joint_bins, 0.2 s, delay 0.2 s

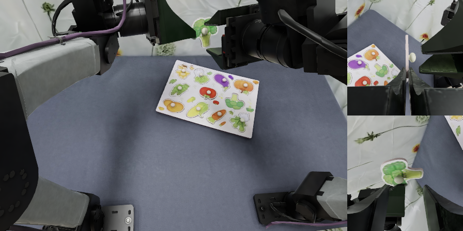R joints 39 70 67 -35 23 106, 312 -40 276, 81 16 -56, -55 -13 -83, 47. L joints -13 91 58 32 67 -32, 339 5 268, 19 -98 -1, -82 -16 55, 3. Camera -25 77 565, 48 -7 -88, -8 -100 4

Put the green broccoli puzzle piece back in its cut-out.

127 129 127 131 127 127 139 128 128 128 128 128 128 0
